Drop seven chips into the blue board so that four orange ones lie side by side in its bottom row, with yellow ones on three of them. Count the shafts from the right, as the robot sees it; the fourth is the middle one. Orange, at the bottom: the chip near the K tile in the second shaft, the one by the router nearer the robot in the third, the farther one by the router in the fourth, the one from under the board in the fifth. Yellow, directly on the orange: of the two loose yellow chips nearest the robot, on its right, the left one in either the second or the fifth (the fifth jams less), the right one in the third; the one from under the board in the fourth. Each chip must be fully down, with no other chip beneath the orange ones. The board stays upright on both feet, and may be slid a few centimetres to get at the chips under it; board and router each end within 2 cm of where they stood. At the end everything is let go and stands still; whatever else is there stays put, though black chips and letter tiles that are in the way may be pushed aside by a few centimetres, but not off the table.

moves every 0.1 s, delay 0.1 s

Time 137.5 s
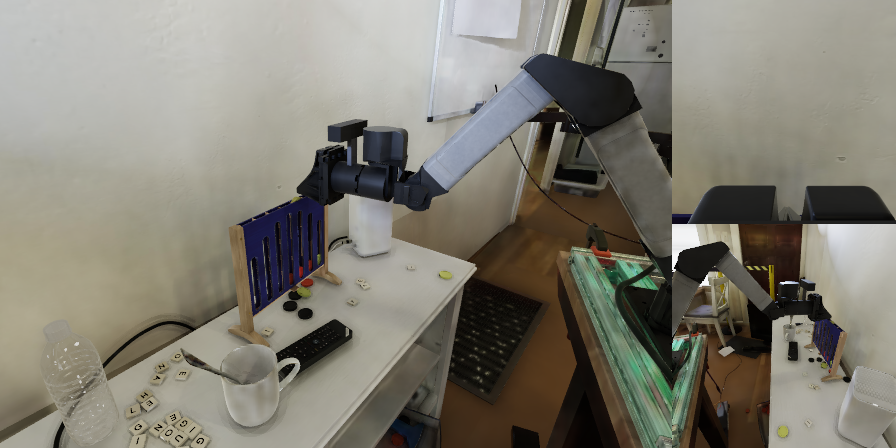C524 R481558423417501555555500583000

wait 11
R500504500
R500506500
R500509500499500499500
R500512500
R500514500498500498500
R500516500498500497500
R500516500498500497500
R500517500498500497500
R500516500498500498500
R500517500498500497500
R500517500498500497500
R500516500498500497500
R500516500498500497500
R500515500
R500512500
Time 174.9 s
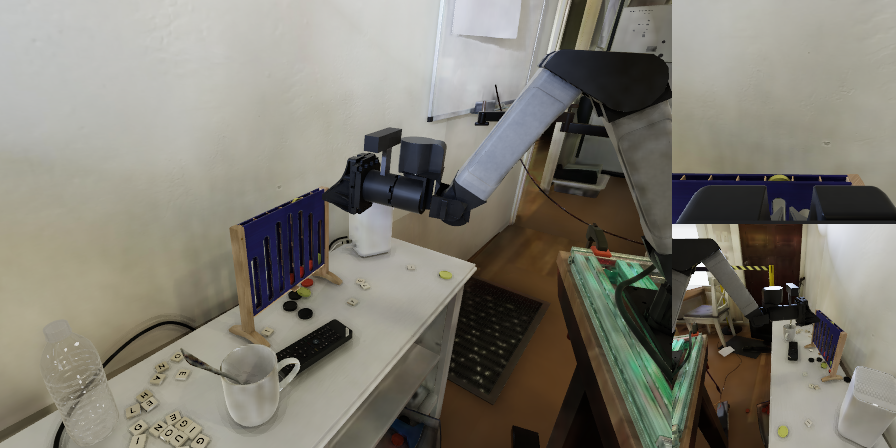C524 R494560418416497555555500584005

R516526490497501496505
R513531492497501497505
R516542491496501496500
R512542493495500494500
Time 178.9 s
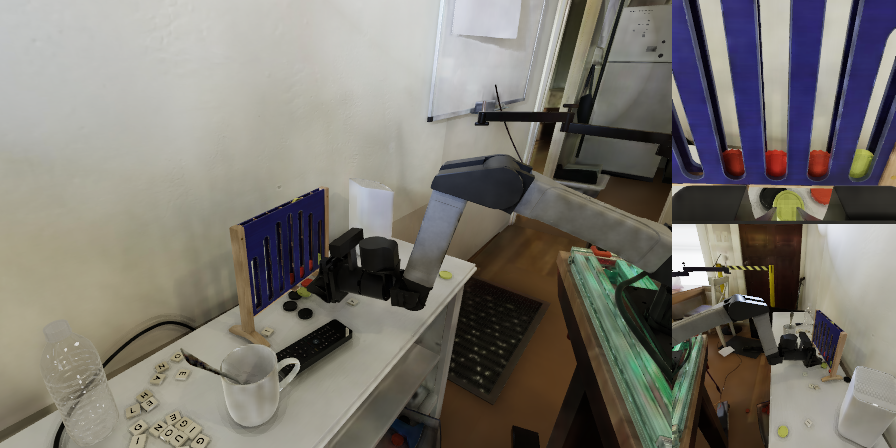C524 R485618424417515554555499584016

R499497502
R499497501
R499498500
hold
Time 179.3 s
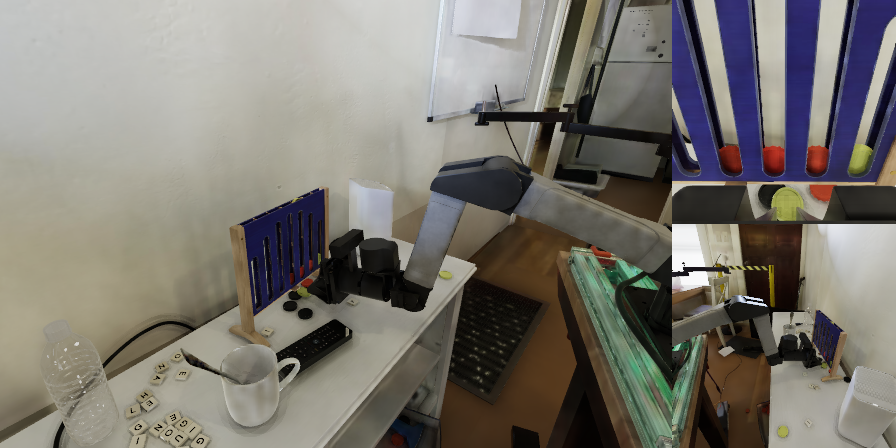C524 R485618424418515555555500583016

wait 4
R498499501500500500485
R496499503500499500484
R495499504
R495502505
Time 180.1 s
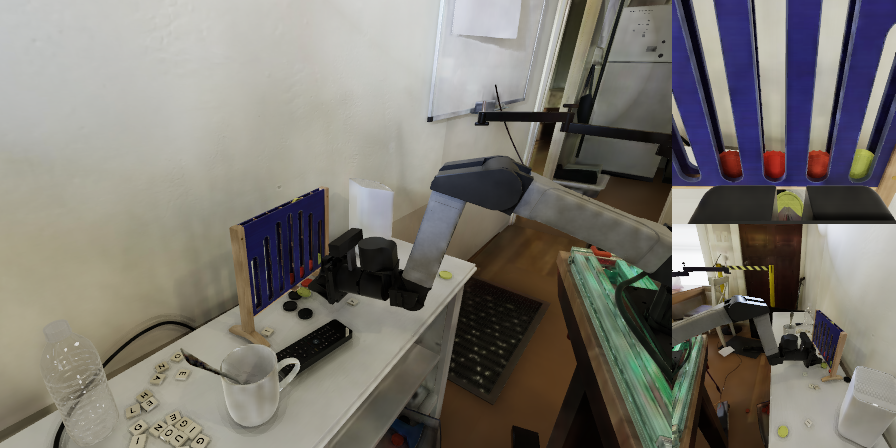C524 R484617424417514555555500583000

R496506505
R496509504
R498512502
R498514501
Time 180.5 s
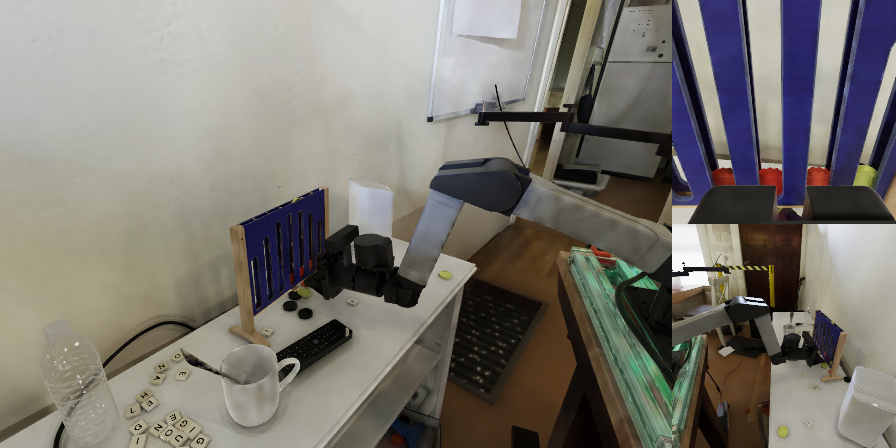C524 R482616427418513555556501583000

R499514501
R499514501
R500513500
R501513500
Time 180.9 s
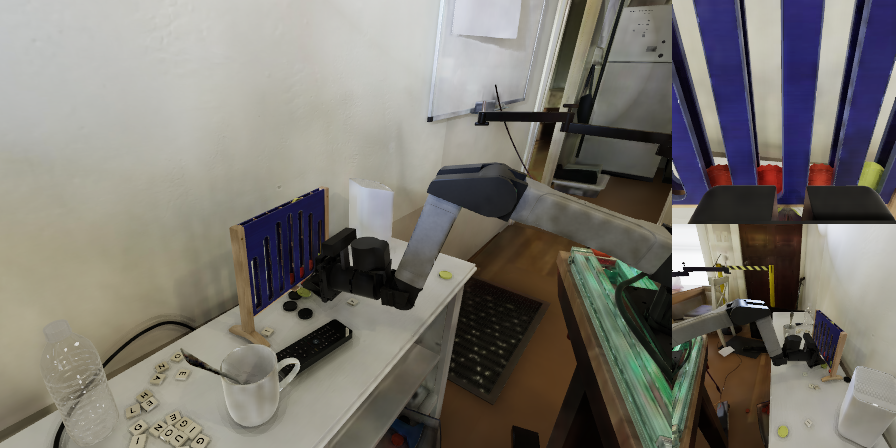C524 R481618427418513555556501583000

R501513499
R502513499
R502511499
R502508499
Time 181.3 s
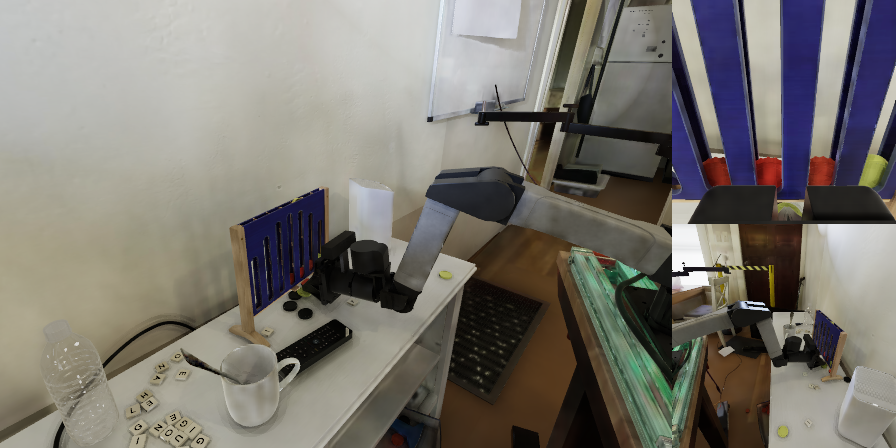C524 R481621427418513555556501583000

R502507499
R502507499
R502507499
R502507499
R502506499
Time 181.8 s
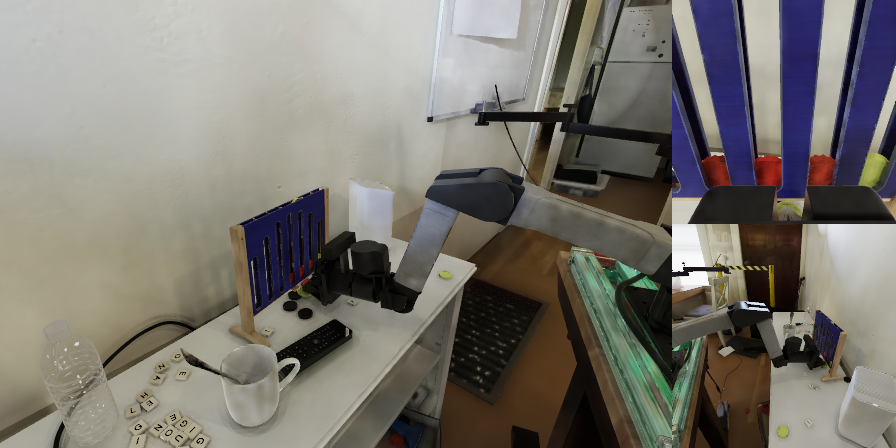C524 R481621427417513555555501583000

R502506498
R502506498
R502506498
R502506499
R502506498
R502505499
R502505499
R502505498
R502505499
R502505499
R502505499
R502505499
R502505499
R506509496499500497500
R510514493498500496500
R517514486496500493500
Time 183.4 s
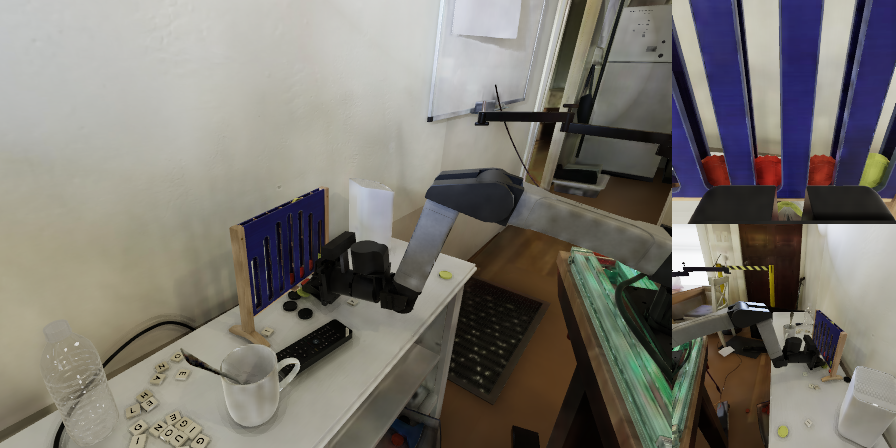C524 R481621427417513554555501584000

R524514480494501490500
R530512472492501486500
R532510468490501484500
R531507463489501484500
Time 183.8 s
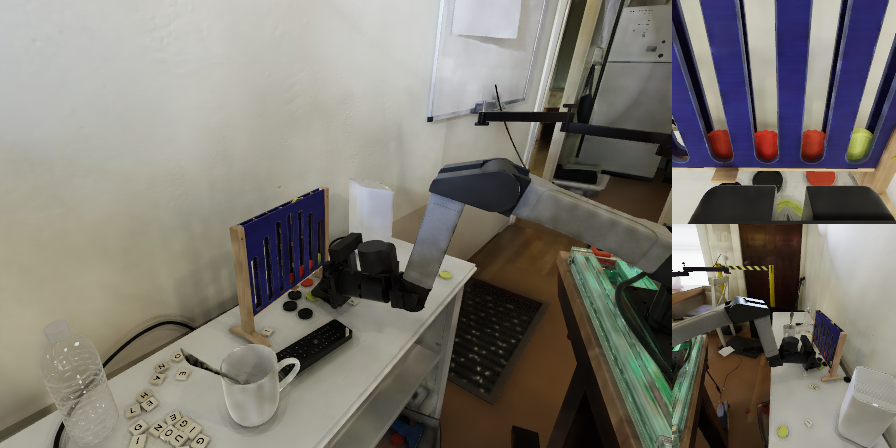C524 R486622425418520554555500583000

R531506461489501484500
R534507463489501484500
R536506465489501484500
R539506468489501484500
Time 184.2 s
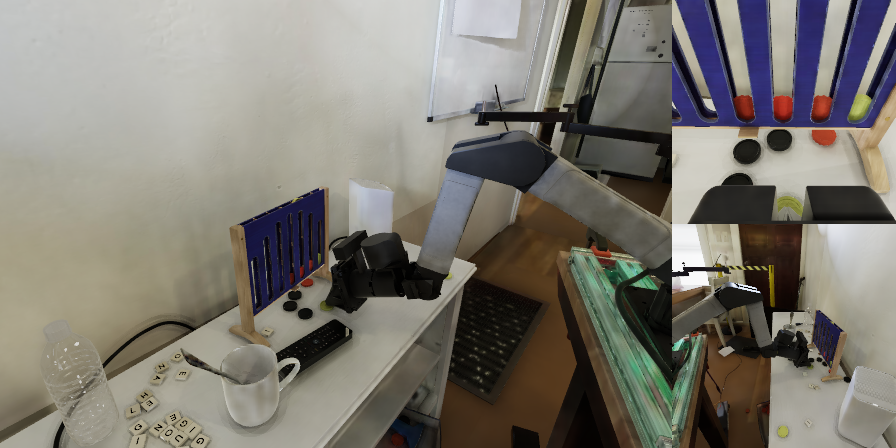C524 R496622414424540551555500583000

R541506470489501484500
R542507473489501484500
R543507475489500484500
R541506477489500484500
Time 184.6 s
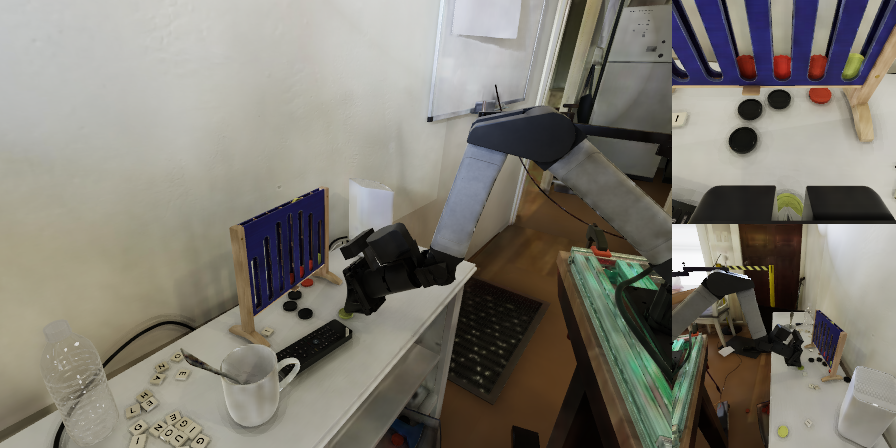C524 R506622408431555547556500583000

R539506480489500484500
R533506483488500484500
R528506484488499484500
R517500490492499490500
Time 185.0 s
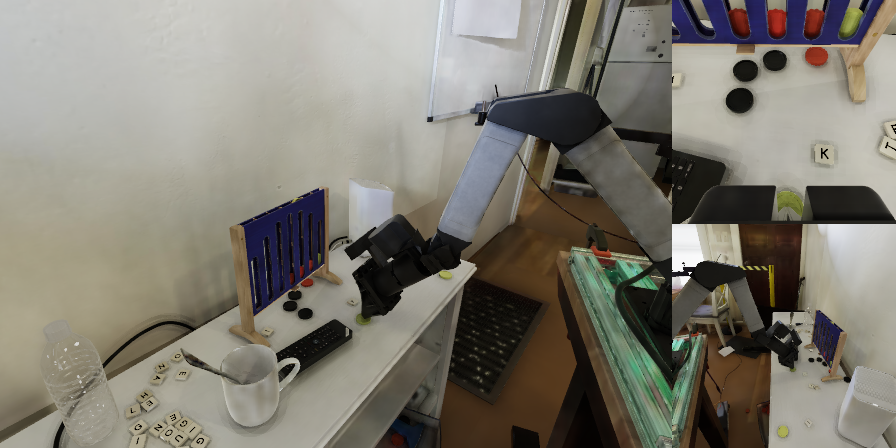C524 R516623403443572540556499583000

R509494494496500497500
R503486497499500501500
R499477499500500503500
R494468500502500505500
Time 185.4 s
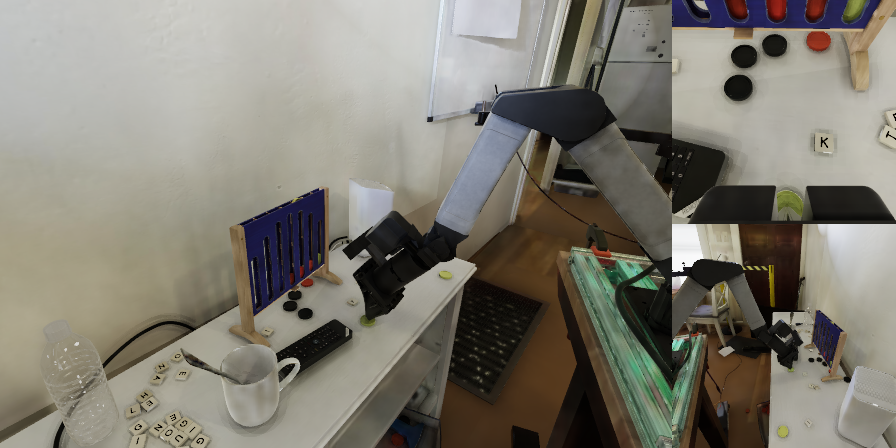C524 R517623402446576537556499583000

R489459503504500508500
R484452505505500510500
R479446507506500511500
R479449508504500508514
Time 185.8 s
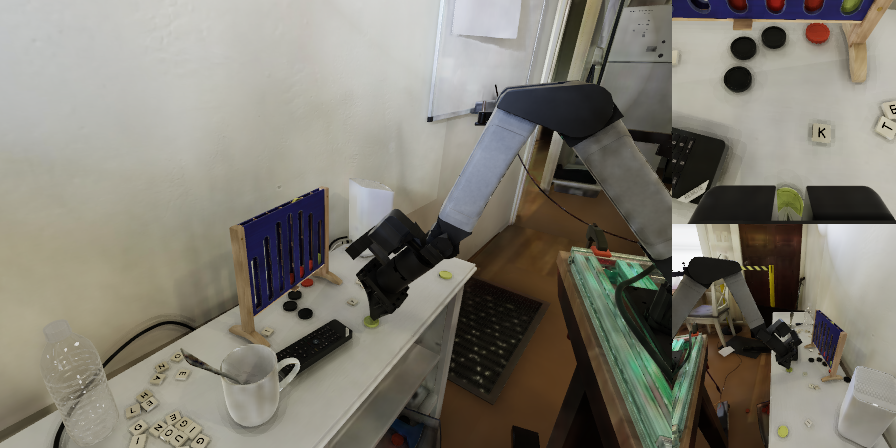C524 R519621401448577536556499583000

R482456507501500505507
R481460507499500501509
R477459510497501500500
R476460512496501499513
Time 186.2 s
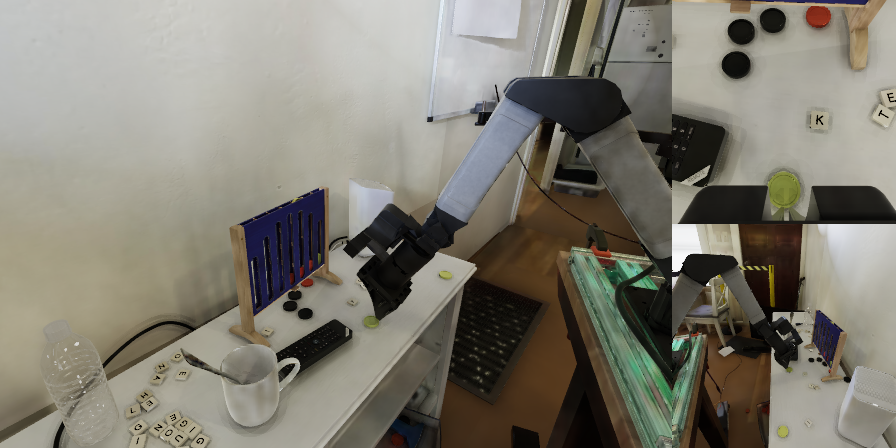C524 R522620400457584532555497584008

R477465513494501498505
R482473510493501495512
R486481508492501492507
R487484507491501492511
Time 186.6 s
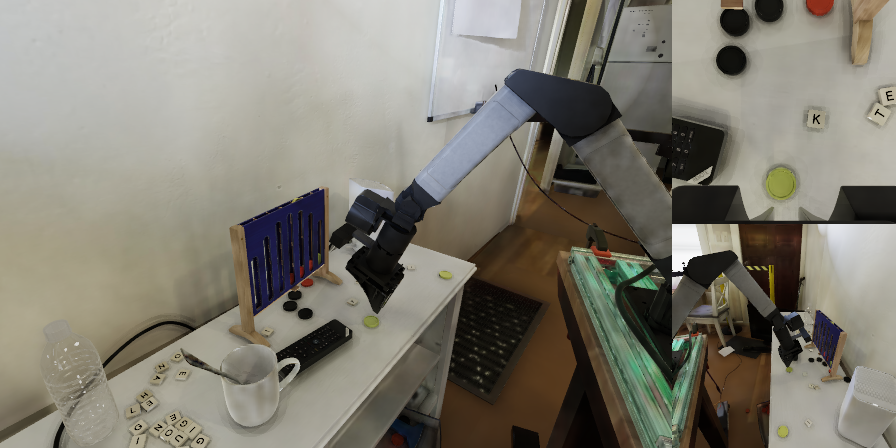C524 R522616401472593522555497584023

R484483508492501493506
R483482509492501493512
R483483509493501493507
R483484510494501495508
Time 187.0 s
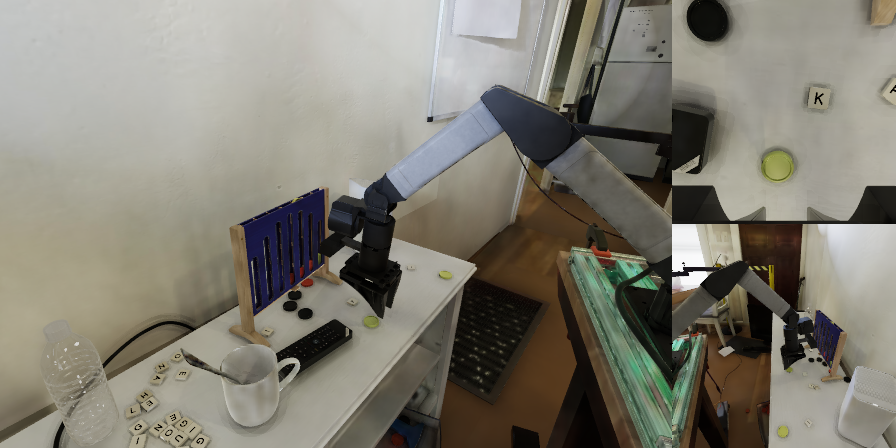C524 R525617400491599509555498583035

R483485510496500498500
R483485510498500501500
R483484510500500503500
R483483509502500506500
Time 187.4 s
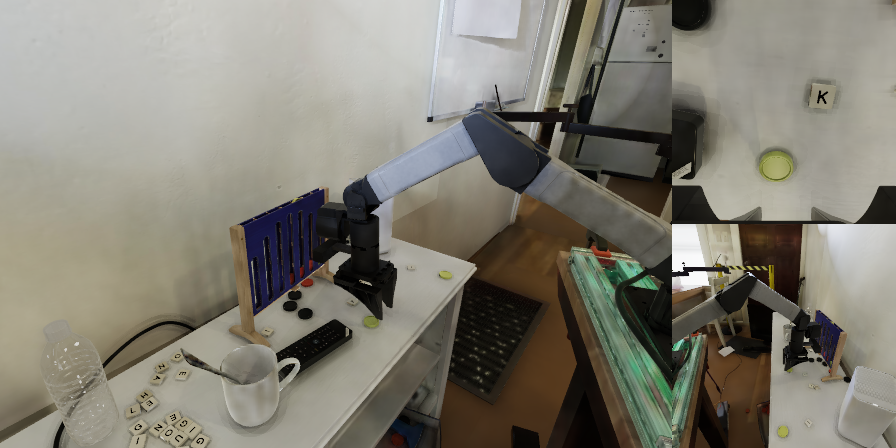C524 R525618400506600498556498583043

R483483510503499507500
R484483509504499507500
R485483510504499507500
R486483509504499507500
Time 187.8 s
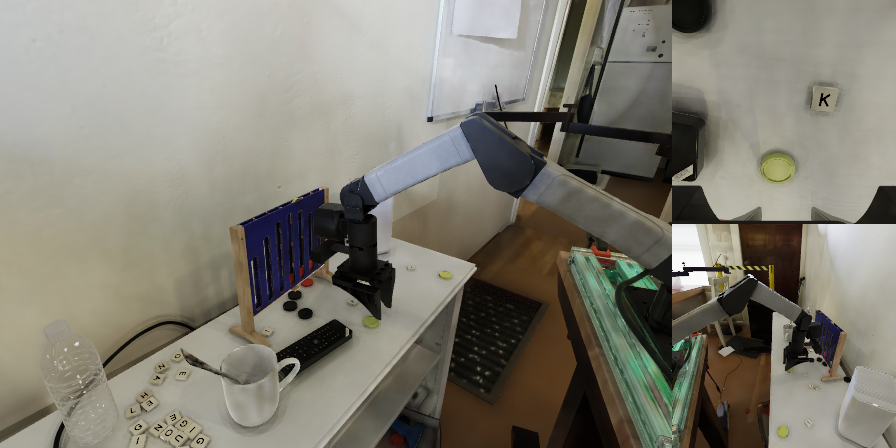C524 R525618400506600497556499583043

R487483508504500506500
R488484508503500506500
R489484507503500505500
R492486506503500504500
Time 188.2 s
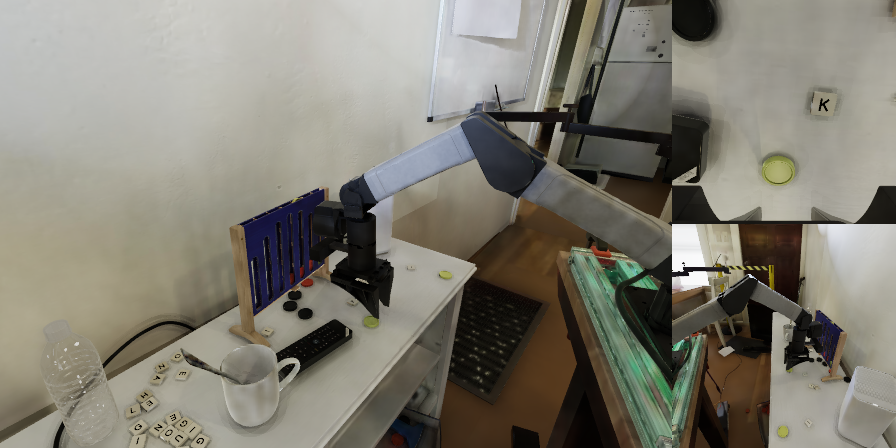C524 R523617401504600498556499583043

R494488504502500503500
R496491502
R498496501
hold
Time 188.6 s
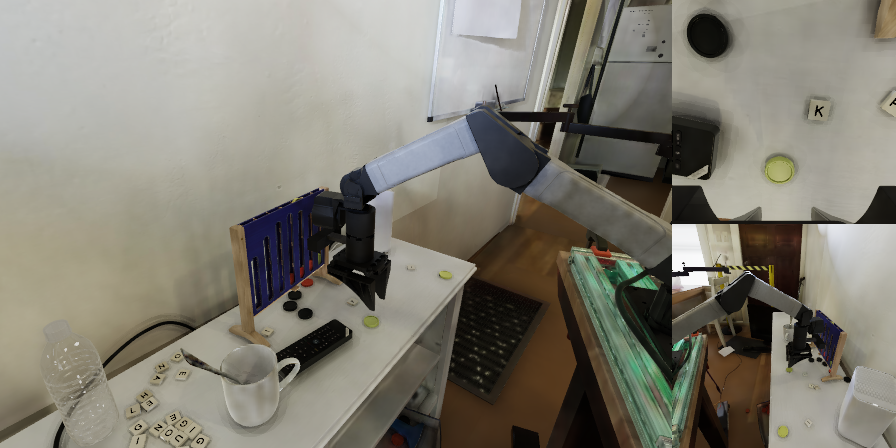C524 R521613402501600500556500583043

R502502499
R502502499
R502502499
R502502499
R502502499
R502502499
R502502499
R502502499
R502502499
R502502499
R502502499
R501502499
R499504499500500499514
R496505499500500500514
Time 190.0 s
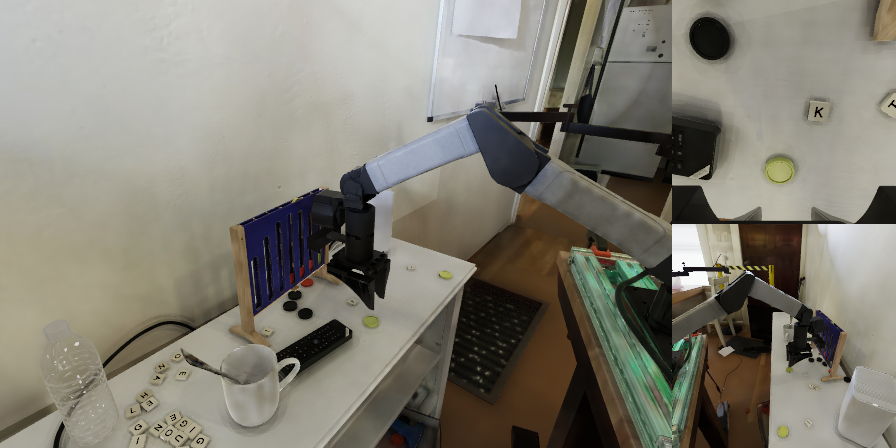C524 R521613402500600500556500583047

R492507500500500500505
R490509499
R492516498
R497525495499500497500
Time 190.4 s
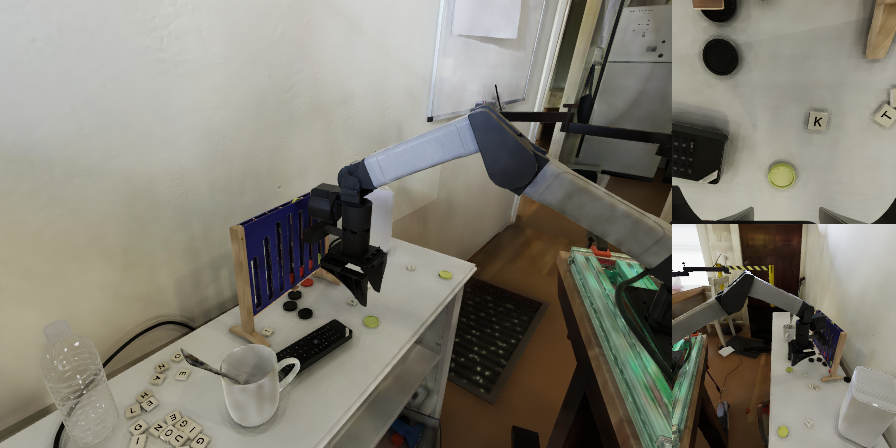C524 R518611404497600501556500583056

R502530493498500496500
R504531494498500496500
R504530495498500497500
R503529495
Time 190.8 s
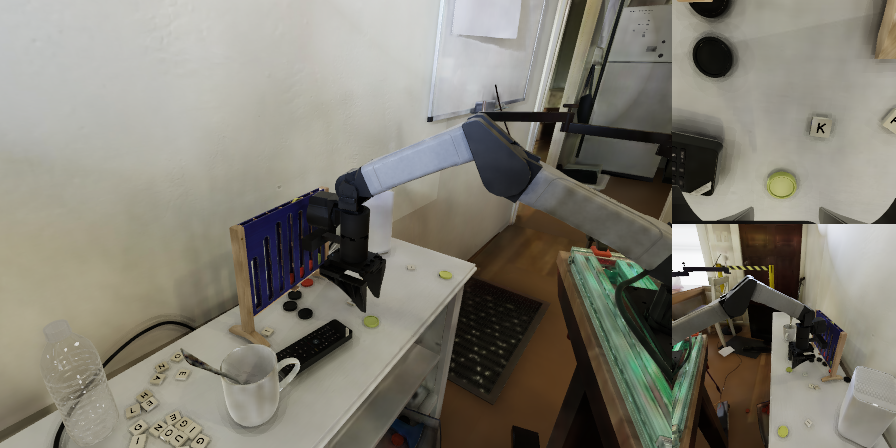C524 R518615404498600501556500583056

R504526494
R507527493498500496500
R508530492498500495500
R509530491498500495500
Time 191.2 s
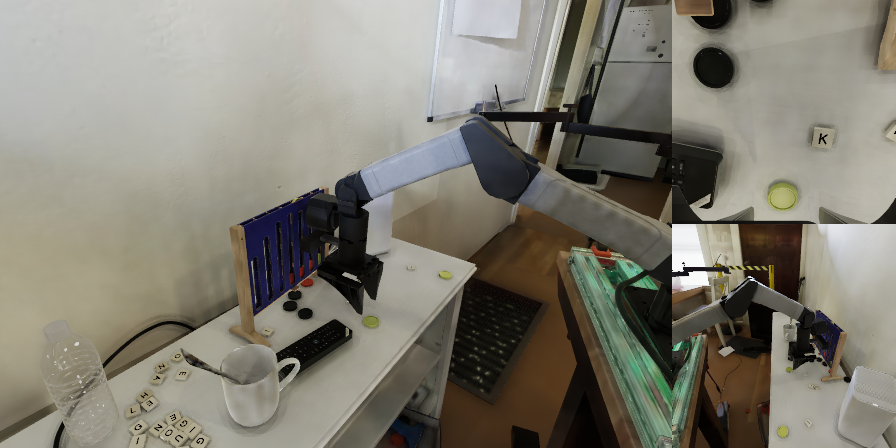C524 R516617405496600502556501583056

R509529491498500495500
R508526492498500496500
R508527492498500496500
R509528491498500495500
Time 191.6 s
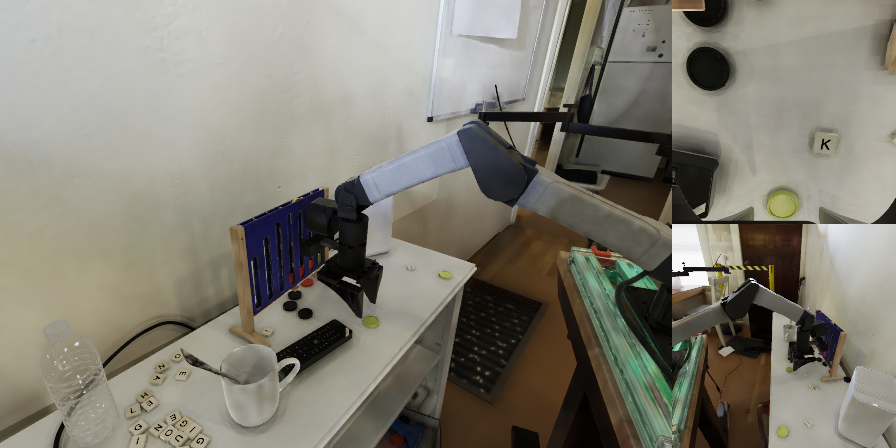C524 R516619405496600502556501583056

R510527491498500494500
R510525491498500495500
R509522492498500496500
R508519493498500496500
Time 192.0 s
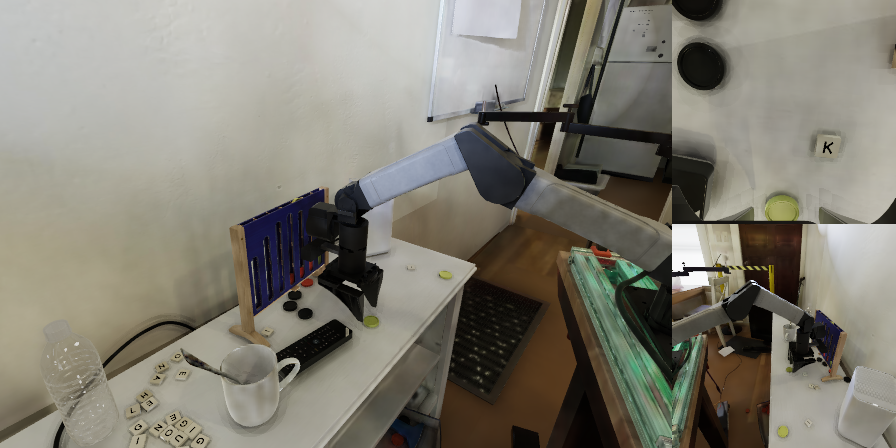C524 R517621404497600501556500583056

R508518492498500496500
R507516494498501496500
R505512495499500497500
R502506496
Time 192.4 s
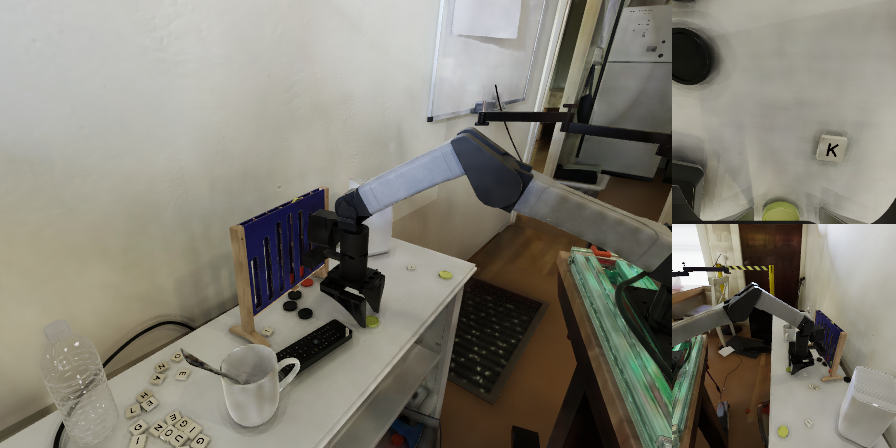C524 R518625404499600500556500583056

R501503497
R501503497
R501503497500500499466
R501503497500500499466
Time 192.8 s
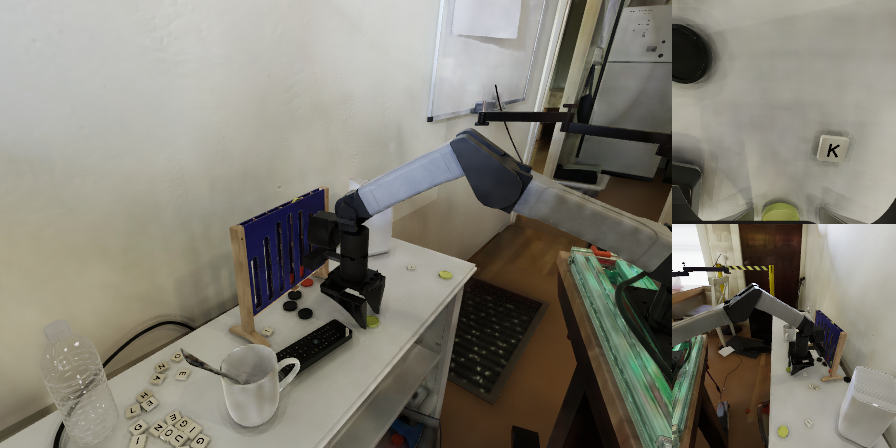C524 R518625403500600500556500583049

R501503497500500499480
R501503498500500499495
R501503498500500499495
R501503498500500499495
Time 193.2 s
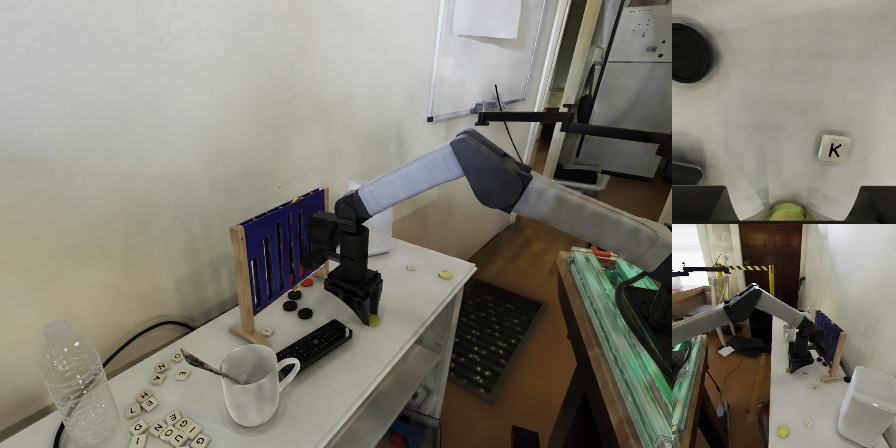C524 R518625403500600500556500583028

R499498499500500500505
R496493501501500501500
R492483503502500503500
R487473505504500506500
R481460507506500508500
R477446510507500511500
R477431511509500515500
R480419513511501518500
R484432512509501515500
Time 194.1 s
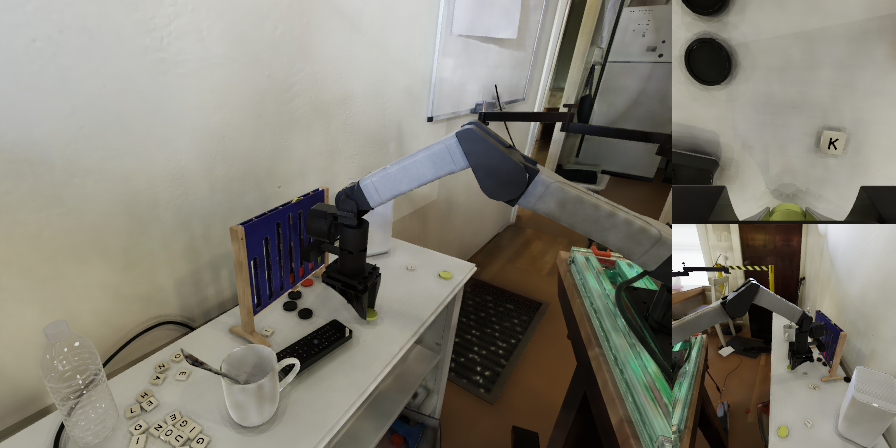C524 R516619403495600504555500583028

R487438512511501517500
R490447511512501519500
R496447510513500520500
R493441512515500522500
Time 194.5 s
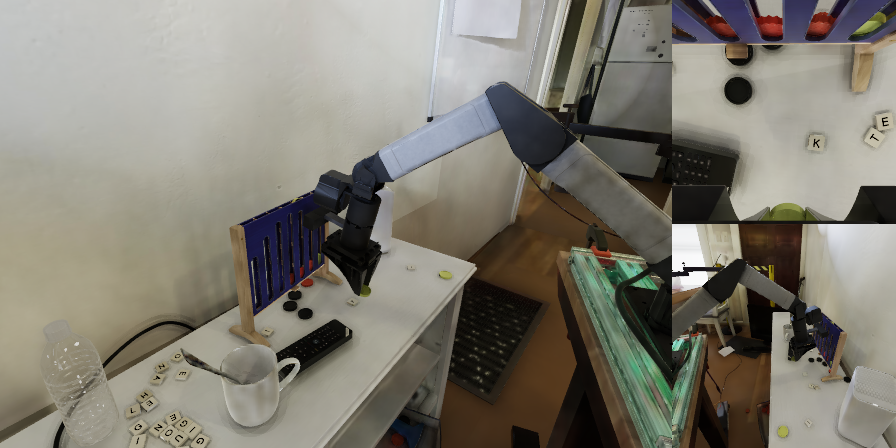C524 R513607406478597514556501583028

R491439514516500523500
R493440514516500522500
R495443513515500521500
R497446512515500520500
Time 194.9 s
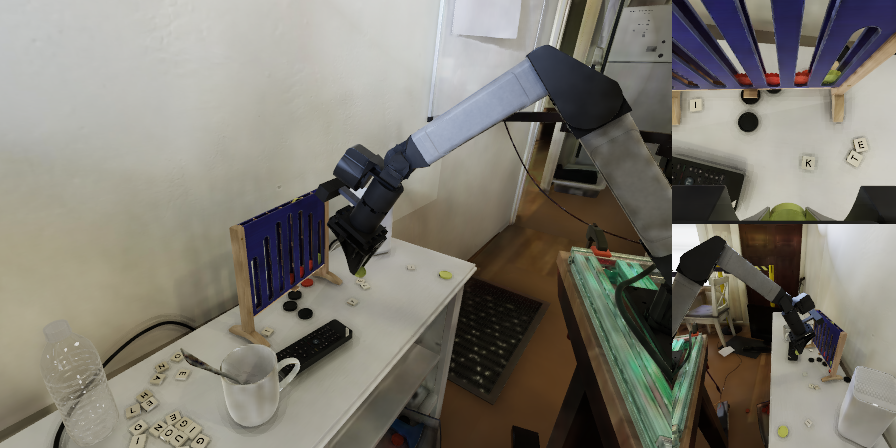C524 R510596409456585528557502582028

R497447512516500520500
R498446512516500520500
R498446512516500520500
R498446511516500520500
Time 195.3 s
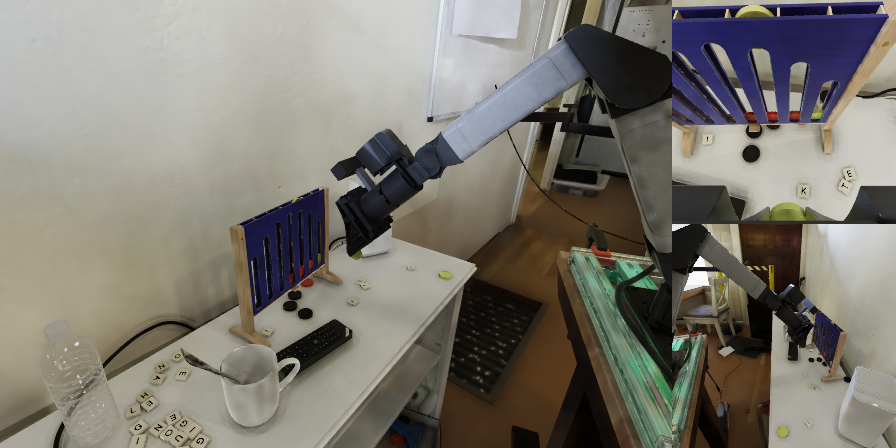C524 R509587411441571538557502582028

R499447512516500520500
R499448511516500520500
R496450512516500520500
R494451513516500520500
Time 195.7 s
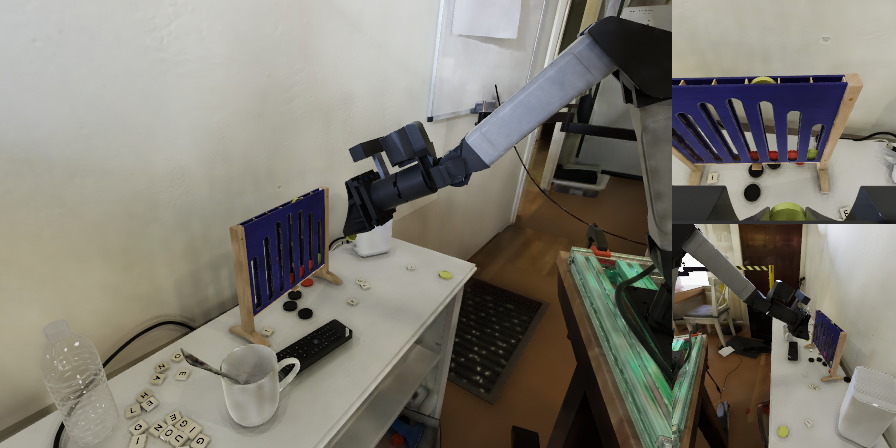C524 R506576414426547548556503583028

R488454514516501519500
R484457514515501519500
R483466513513501515500
R486485510509501508500
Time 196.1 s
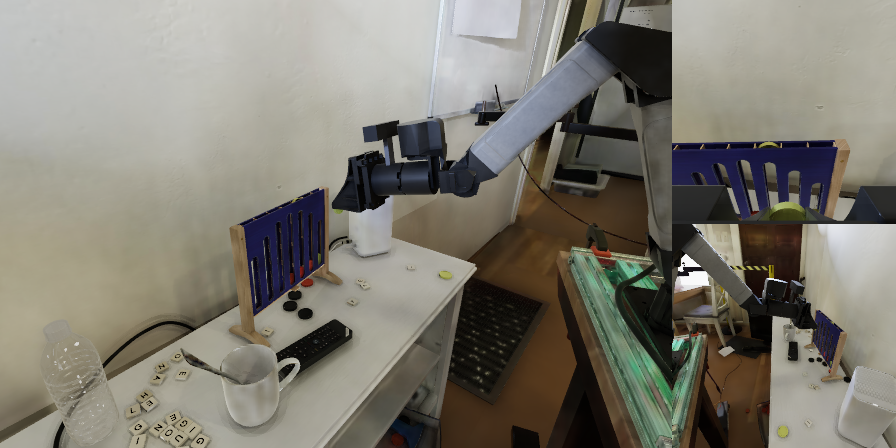C524 R500563418418518554555503583028

R486492508507501505500
R487484507507501506500
R486475507507501507500
R486472508507501508500
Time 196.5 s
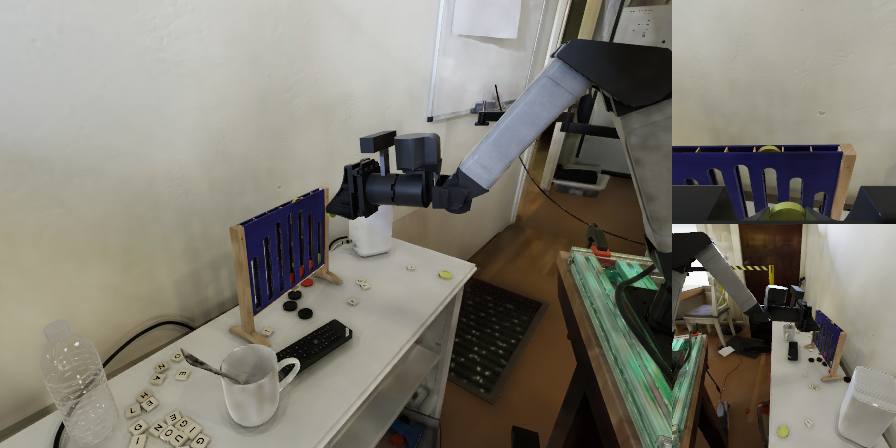C524 R497566419417513555555502583028

R485472508507501508500
R486476508506501507500
R489478507505501505500
R490477507505501505500
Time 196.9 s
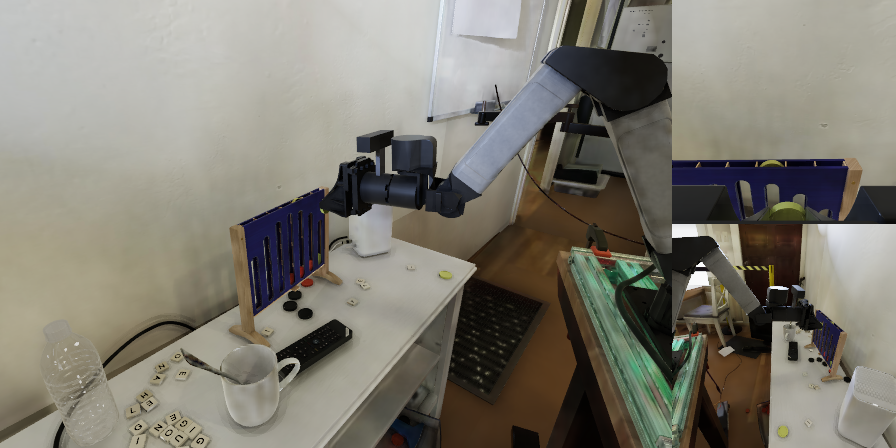C524 R495564420417508555555502583028

R490476506505500505500
R491476506505500505500
R492477505505500505500
R493477504504500504500
